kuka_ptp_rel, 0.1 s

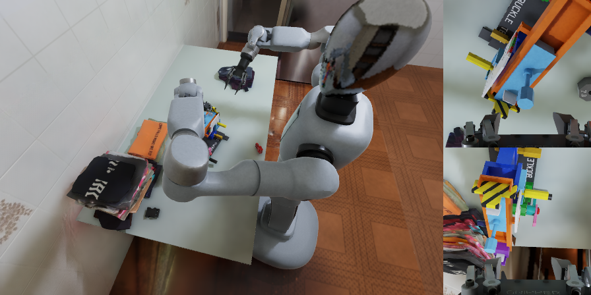R joints -5 3 -32 101 -129 3 70, 409 -261 333, 16 79 -59, -99 9 -15, 58. L joints -47 -60 87 -98 70 -41 -6, 493 -91 311, 15 -54 -83, 91 40 -10, 62. Camera 134 540 1041, 21 -53 -82, -93 -38 0

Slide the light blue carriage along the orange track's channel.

R: GRIP(59.1)
L: PTP_REL {A1 0.57, A2 -1.25, A3 0.56, A4 1.58, A5 3.21, A6 2.16, A7 -3.67}
L: GRIP(62.3)
